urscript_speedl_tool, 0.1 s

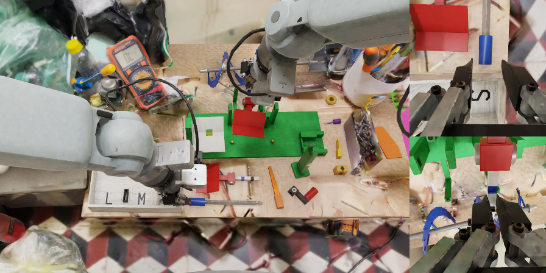R 103 712 481, -14 95 26, -98 -16 5, 8. L -40 785 236, 30 95 1, -1 1 -100, 29. Camera 844, -1 90 44, 100 1 0

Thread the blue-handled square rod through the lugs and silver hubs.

speedl(in_tool([-0.017, 0.022, 0.034, -0.01, -0.01, -0.07]), a=5) # right
rq_move(255) # right
speedl(in_tool([0.000, 0.000, 0.000, 0.00, 0.00, 0.00]), a=5) # left
rq_move(173) # left
